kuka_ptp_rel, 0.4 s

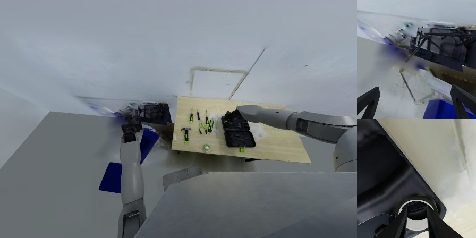R joints -42 -62 89 65 33 18 27, 494 -534 37, 18 4 -98, 76 63 17, 25. L joints -6 8 1 -97 -1 41 -1, 592 301 187, 77 11 -63, 1 -99 -16, 89. Torso joints -104. Base. Head -15 62. Camera 172 41 911, 45 -12 -88, -26 -97 0

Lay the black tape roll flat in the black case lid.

R: PTP_REL {A1 -2.54, A2 5.56, A3 -0.04, A4 -11.27, A5 -7.11, A6 14.52, A7 9.82}
R: GRIP(44.5)
L: GRIP(88.9)
